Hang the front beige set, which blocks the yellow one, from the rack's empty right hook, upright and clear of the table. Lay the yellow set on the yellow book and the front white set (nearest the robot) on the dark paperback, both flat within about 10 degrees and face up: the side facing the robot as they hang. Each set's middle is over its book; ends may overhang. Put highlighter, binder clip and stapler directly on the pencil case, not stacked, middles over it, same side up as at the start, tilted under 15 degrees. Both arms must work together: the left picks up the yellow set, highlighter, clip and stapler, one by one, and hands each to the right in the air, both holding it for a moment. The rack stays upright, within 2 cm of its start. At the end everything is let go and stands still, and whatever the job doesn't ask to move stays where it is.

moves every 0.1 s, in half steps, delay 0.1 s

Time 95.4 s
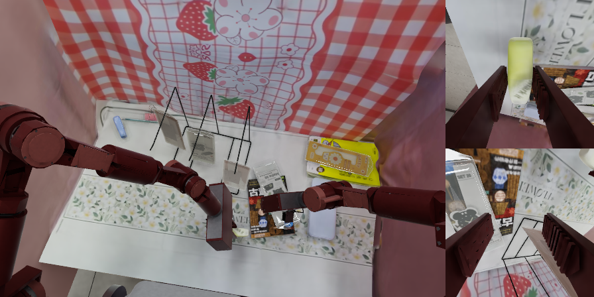C566 R535754316458590512411462476047e596606271 L507759298531594484502516599024e427616307

R501496492502490498500e501496496
hold
hold
hold
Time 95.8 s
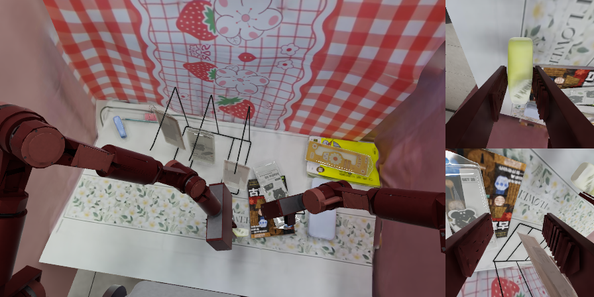C566 R535753314459591510412464468047e596605270 L507759298531594484502516599024e427616307

hold
R491500493500490498500e496502503
R468502478501464494500e486506512
R446504462504432489500e473512522
R436504451506410485500e462518530
R440502450508400483500e456520533
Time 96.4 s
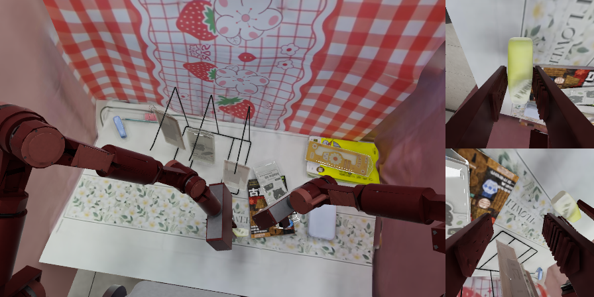C566 R527753307464593497428470437047e592607273 L507759298531594484502516599024e427616307

R449498459510398484500e454522531
R455496472510410486500e458522529
R469496484508432487500e465518523
R481496493505458493500e478512513
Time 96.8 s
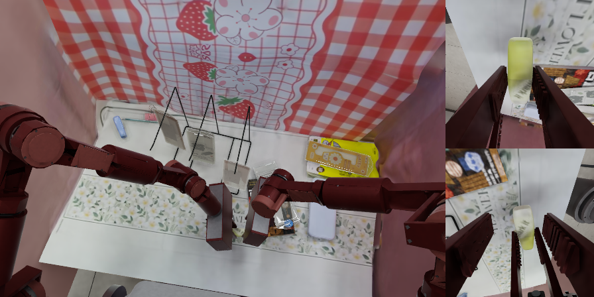C566 R517752300482597484485482403047e584611279 L507759298531594484502516599024e427616307

R491498497502484498500e493504505
hold
hold
hold
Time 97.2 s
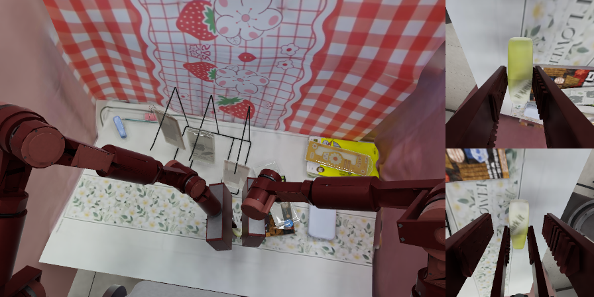C566 R515752299487598484497483401047e581612281 L507759298531594484502516599024e427616307

hold
R500506500
R500510498
R500512498
R498510498
R498508498e508512511
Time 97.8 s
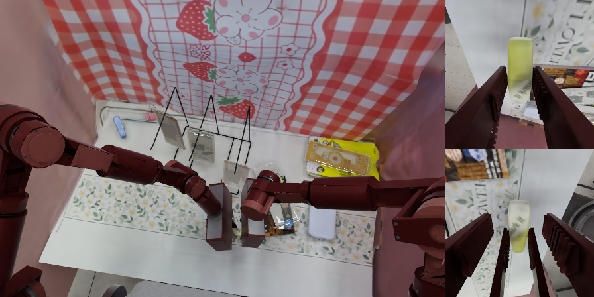C566 R515754299487598484498483401047e581613281 L507759298531594484502516599024e427616307

R500508500e512512512
R500508498
R498506498
R498506500
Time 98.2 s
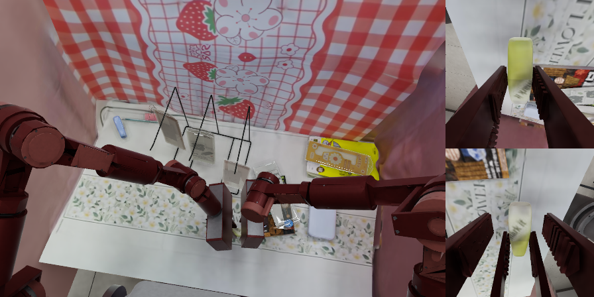C566 R515756299487598484497483401047e581615283 L507759298531594484502516599024e427616307

R500506500
R500504498
R500504498e511510508
R500504500e514512510
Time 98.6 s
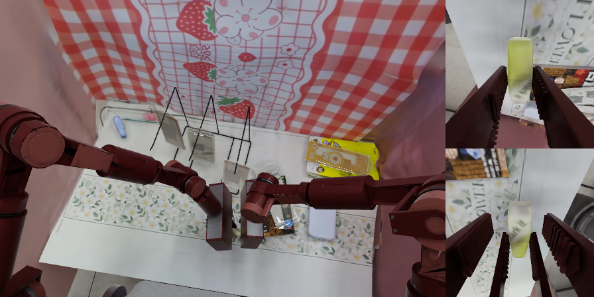C566 R514756299487598484497483401047e581615284 L507759298531594484502516599024e427616307

R500504500
R500504498
R500504498
R498504500
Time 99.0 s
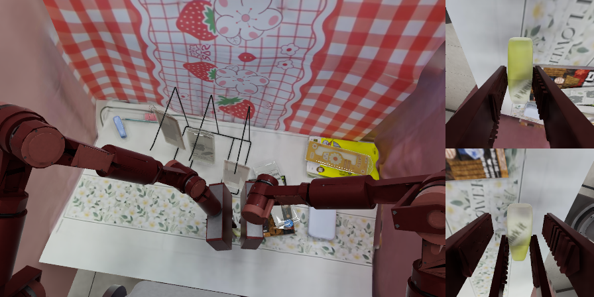C566 R514758298487598484498483401047e582617285 L507759298531594484502516599024e427616307

R498506500
R500506500e509510509
R500504500e511512508
R500502500
